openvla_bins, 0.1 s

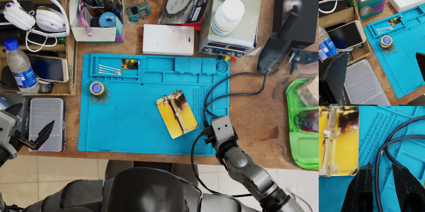R 150 47 818, -29 -59 75, 92 -39 5, 24. L -281 22 629, 37 -64 67, 89 45 -7, 80. Camera 853, 3 -9 -100

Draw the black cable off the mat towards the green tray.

127 128 130 128 128 128 61 128 128 128 128 128 128 255
